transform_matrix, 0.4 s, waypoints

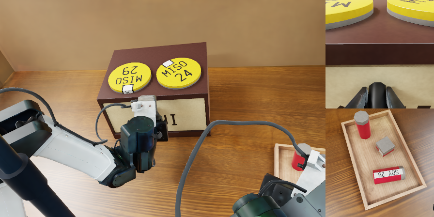R 132 -329 203, 63 -29 -72, -41 -91 0, 95. L 400 20 138, 98 9 -16, 9 -100 0, 16. Camera -116 -201 700, 66 24 -71, 18 -97 -16
right matrix: 0.658 -0.413 0.630 0.132 -0.295 -0.911 -0.289 -0.329 0.693 0.004 -0.721 0.203; gripper: 0.095
left matrix: 0.158 0.093 0.983 0.400 0.014 -0.996 0.092 0.020 0.987 -0.001 -0.159 0.138; gripper: 0.016

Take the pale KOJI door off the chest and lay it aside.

right matrix: 0.658 -0.414 0.629 0.132 -0.297 -0.910 -0.289 -0.329 0.692 0.003 -0.721 0.203
left matrix: 0.215 0.093 0.972 0.398 0.023 -0.996 0.090 0.020 0.976 0.003 -0.216 0.139; gripper: 0.000
